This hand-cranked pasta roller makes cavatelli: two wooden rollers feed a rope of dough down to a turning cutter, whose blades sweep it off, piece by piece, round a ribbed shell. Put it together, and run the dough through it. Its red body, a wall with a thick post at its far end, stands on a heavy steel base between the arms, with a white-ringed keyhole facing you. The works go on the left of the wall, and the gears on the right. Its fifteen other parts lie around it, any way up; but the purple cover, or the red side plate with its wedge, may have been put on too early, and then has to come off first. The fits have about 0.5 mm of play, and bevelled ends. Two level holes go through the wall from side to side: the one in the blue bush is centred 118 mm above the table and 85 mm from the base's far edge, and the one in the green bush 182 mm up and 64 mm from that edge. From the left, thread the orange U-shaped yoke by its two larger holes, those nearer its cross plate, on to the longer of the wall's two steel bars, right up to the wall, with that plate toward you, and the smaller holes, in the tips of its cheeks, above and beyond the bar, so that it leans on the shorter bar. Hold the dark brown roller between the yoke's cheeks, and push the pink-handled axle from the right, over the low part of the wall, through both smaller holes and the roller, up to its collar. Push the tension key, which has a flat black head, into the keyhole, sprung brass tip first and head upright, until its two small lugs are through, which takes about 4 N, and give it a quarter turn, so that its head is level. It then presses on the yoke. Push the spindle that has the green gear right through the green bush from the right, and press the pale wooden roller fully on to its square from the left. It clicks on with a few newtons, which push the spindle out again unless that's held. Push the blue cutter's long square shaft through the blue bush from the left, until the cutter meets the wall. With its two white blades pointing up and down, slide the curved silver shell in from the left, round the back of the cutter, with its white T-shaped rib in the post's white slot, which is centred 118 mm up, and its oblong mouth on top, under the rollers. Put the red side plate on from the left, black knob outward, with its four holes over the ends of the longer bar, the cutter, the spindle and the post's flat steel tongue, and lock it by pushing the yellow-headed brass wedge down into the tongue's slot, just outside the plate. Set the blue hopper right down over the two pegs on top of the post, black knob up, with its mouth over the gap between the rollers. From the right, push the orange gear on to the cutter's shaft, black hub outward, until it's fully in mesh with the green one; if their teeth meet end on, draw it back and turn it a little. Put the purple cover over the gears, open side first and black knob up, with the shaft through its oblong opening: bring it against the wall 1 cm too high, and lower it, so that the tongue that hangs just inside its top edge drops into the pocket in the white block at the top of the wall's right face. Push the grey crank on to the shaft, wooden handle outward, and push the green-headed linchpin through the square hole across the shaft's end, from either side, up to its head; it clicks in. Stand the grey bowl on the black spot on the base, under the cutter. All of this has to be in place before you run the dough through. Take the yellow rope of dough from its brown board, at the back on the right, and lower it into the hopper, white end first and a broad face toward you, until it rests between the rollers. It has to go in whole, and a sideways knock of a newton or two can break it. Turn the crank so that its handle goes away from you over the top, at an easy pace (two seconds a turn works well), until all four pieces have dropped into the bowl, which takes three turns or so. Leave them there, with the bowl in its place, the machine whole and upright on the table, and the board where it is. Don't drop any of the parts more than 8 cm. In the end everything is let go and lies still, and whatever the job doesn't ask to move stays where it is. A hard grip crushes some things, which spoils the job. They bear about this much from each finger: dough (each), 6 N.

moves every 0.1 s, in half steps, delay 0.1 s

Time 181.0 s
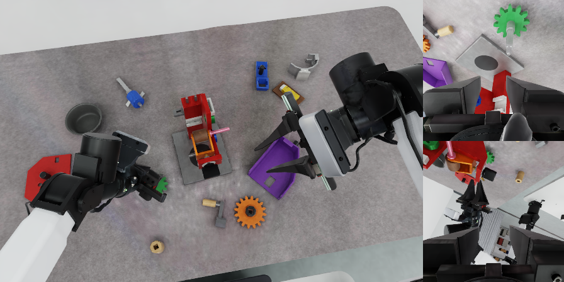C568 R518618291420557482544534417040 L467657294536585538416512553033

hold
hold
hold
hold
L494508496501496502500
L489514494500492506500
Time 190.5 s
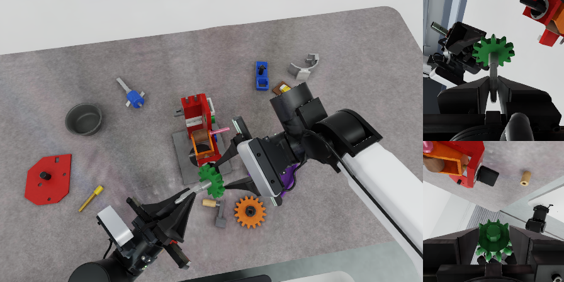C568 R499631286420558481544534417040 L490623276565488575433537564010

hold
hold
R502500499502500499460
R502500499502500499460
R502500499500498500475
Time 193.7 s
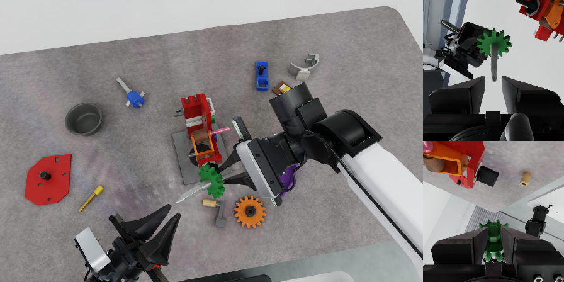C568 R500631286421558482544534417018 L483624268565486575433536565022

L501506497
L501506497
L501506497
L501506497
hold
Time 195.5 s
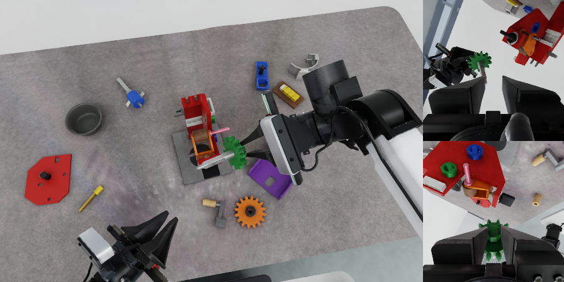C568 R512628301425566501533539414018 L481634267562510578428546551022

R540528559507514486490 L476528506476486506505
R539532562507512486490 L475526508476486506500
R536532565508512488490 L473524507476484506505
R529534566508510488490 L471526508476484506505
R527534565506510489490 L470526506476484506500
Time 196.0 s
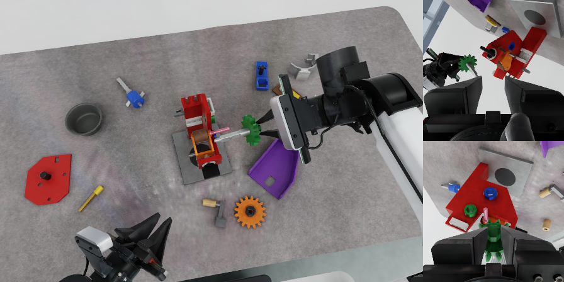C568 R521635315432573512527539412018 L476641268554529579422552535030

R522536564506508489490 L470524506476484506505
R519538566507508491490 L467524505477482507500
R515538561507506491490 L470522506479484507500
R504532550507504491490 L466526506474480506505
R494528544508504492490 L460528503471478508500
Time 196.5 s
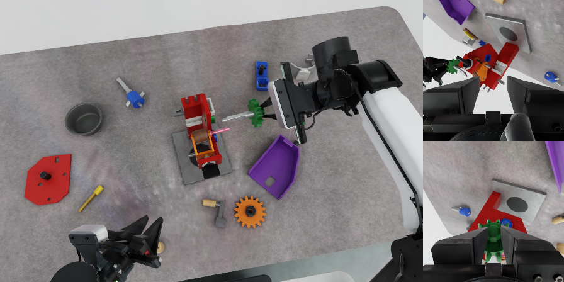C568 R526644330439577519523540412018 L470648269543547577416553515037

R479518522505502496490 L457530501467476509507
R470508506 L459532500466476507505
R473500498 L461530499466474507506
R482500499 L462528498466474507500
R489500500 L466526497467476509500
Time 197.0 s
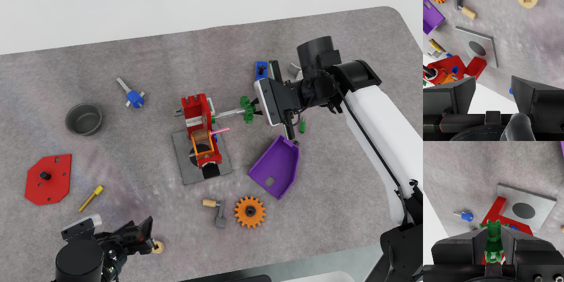C568 R521647333441578521523542412018 L461656268526571565413547483048

R494500500 L470526495465476510500
L476524495465476510500
L481522495469478509500
L486516497479484507500
L491512499483488507500
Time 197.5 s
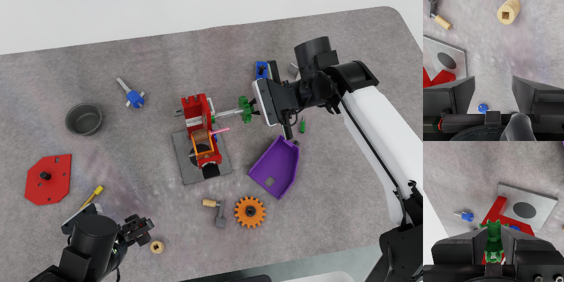C568 R520647333441578522523542412018 L458662267513588546415534460048

L494510500486490508500
L496512500484490509500
L496508500488492507500
L496508502490492506500
L499506503490492506500
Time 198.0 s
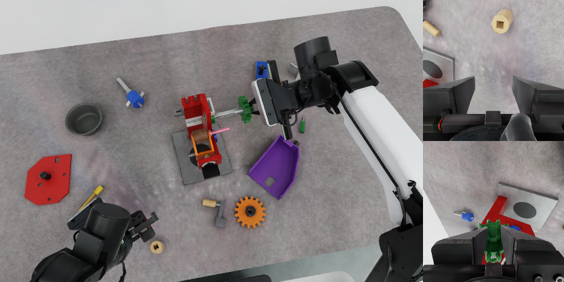C568 R520647333441578522523542412018 L458665266509593537417527452048

L497504503494494507500
L494500502
L493496503
L493496505
L493496505
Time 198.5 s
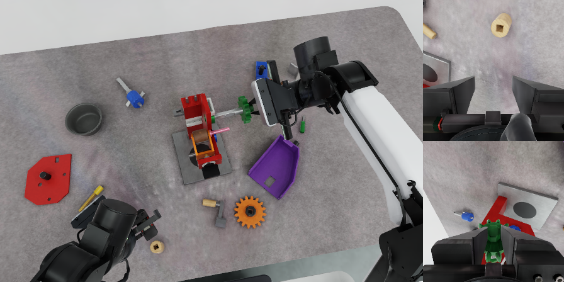C568 R520647333441578522523542412018 L459666266506594533417523449048

L493496505
L494498502
hold
hold
hold
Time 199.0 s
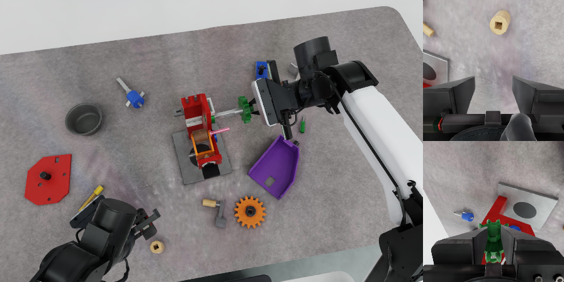C568 R520647333441578522523542412018 L458665267505594533417522448048

hold
R496500500501500497490
R491500499
R490502498
R490502498
R490502498
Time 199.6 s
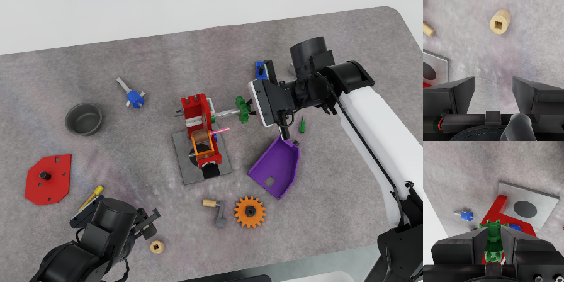C568 R518647333442578522524542413018 L458665267505594533417522448048

R487502495
R487500495
R490500496
R495500498
hold
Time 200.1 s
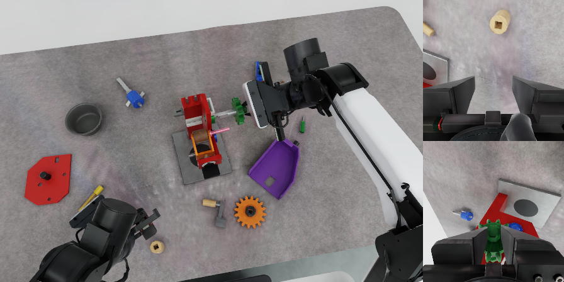C568 R516648332442579522524542412018 L458665267505594534417522448048

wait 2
R495500498
R488500496
R480500493
R477500492
R485500495
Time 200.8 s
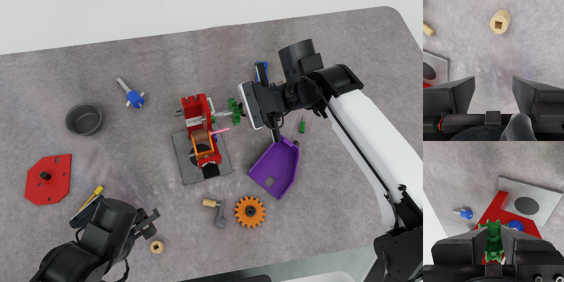C568 R513648331442579522524542413018 L458665267505594534417522448048

R488500496
R488500496
R485500495
R485500495
R483500496
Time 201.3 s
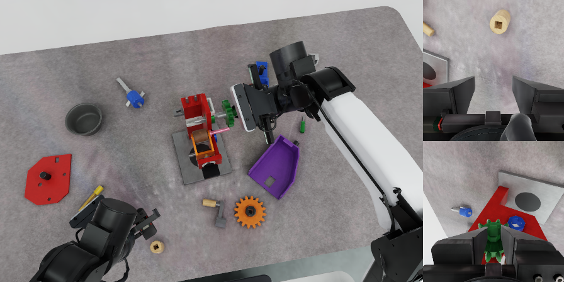C568 R510647330442579522524542413018 L458665267505594534417522448048

R488500498
R493500499
R493500499
R495500498
R496500500
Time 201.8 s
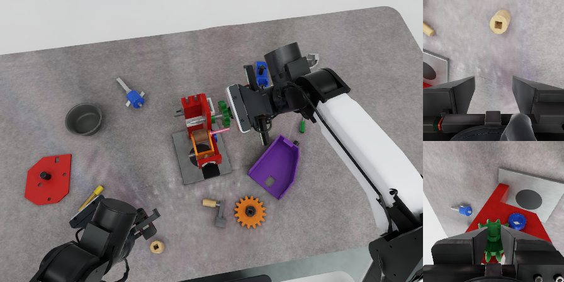C568 R508648330442579522524542412018 L458665267505594534417522448048

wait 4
R497500497
R494500496
R490500496
R490500496
R492500497
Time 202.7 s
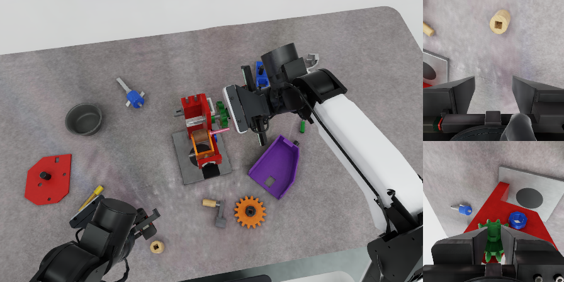C568 R506648329442579522524542413018 L458665267505594534417522448048

hold
hold
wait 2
R495500498
R490498496
R485498495
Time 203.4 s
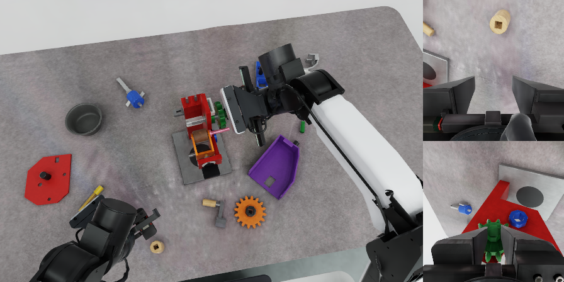C568 R506648329442579522524542413018 L458665267505594534417522448048

R485498495
R487498495
R487498495
R487498495
R484498494
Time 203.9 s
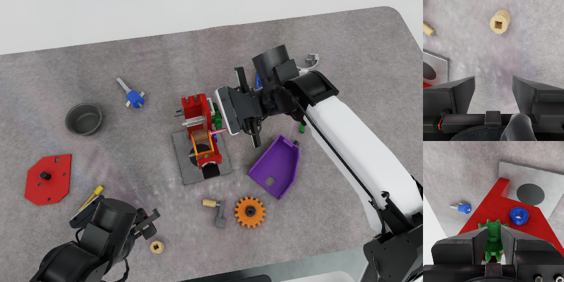C568 R504648329443579523523542412018 L458665267505594534417522448048

R484498494
R485498495
R485498495
R485498495
R485498495
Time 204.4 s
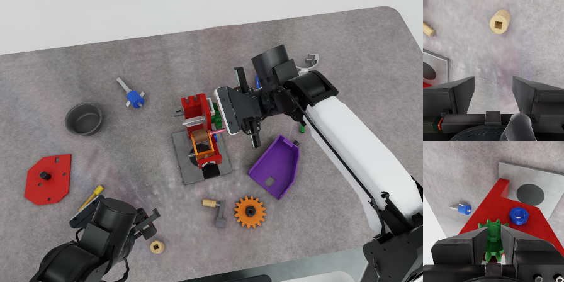C568 R504648329444580523523542412018 L458665267505594534417522448048

R487498495
R487498495
R485498495
R487498495
R487496495
R485498495
R487498495
R487496495500496504490
R490498496
R492498497
R496498500
R497498499500498504490
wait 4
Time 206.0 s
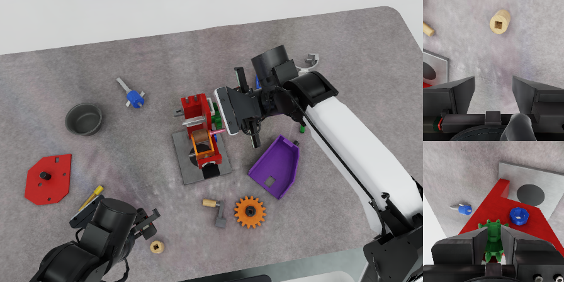C568 R504648329444579523523542412018 L458665267505594534417522448048

hold
hold
hold
L507506495498500501500
L511510491494498502500
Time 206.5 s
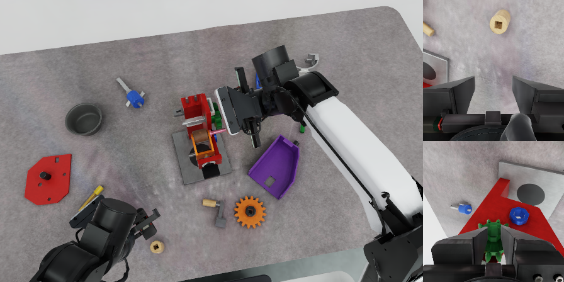C568 R504648329443579523523542412018 L458665267504594533417522449048

L513512490495496504500
L509512490495494504500
L508510492497494503500
L507510491494494502500
L509510490494496502500
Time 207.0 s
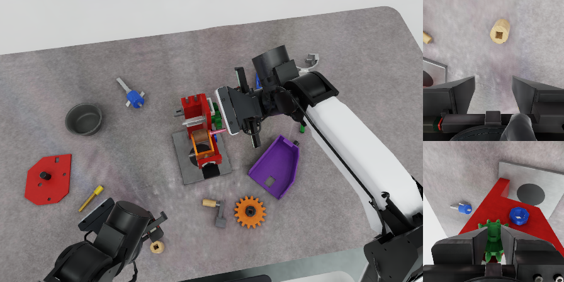C568 R504648329443579523523542412018 L460668265501595530418518446048

L506506493
L503502497
hold
hold
hold
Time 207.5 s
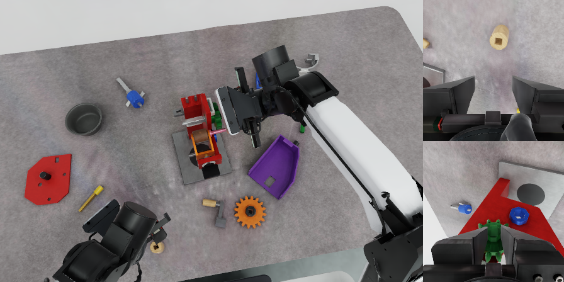C568 R504648329443579523523542412018 L461669264500596528418516445048

L507508491497496503500
L513516484494494507500
L522528474491488515500
L525538466489484520500
L513526475493488514500
L502528488496490510500
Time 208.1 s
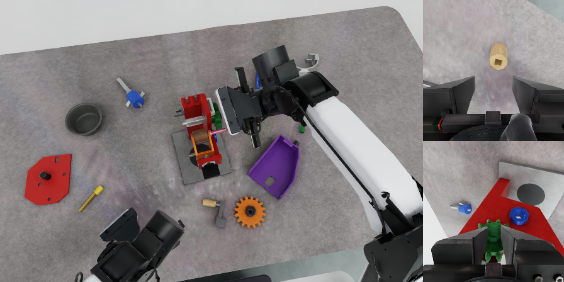C568 R504648329443579523523542412018 L466675258489597521420504440048

L500534496498492510500
L502532495499494507500
L497528499
L495524504
L493524505
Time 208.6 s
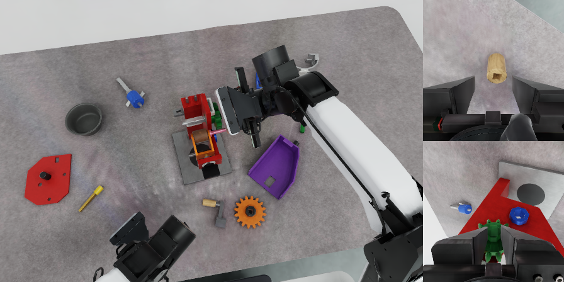C568 R504648329443579523523542412018 L467682258484597520422500437048

L494520502
L494518502
L494518502
L494518500
L494516500
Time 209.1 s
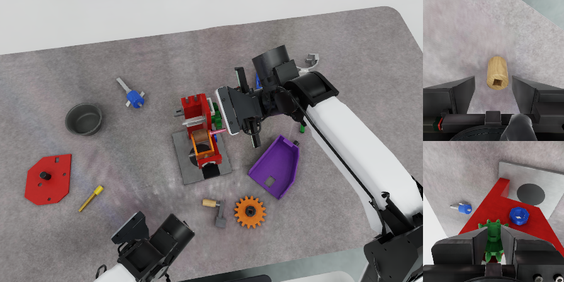C568 R504648329443579523523542412018 L466685259484597520423501436048

L494514500
L496510500
L497506497
L497504497
L495504498
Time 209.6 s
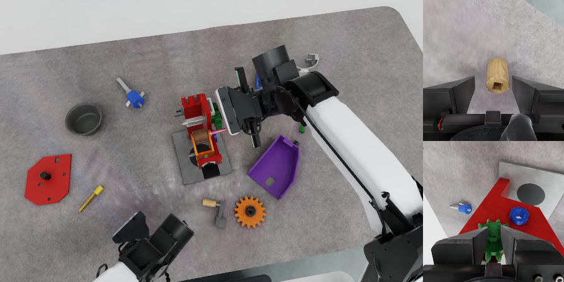C568 R504648329443579523523542412018 L466687259484597520423501436048

L495504498
L497504497
L497502499
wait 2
L499502498501500502460
L499502498501500502460
L500500500500500500467
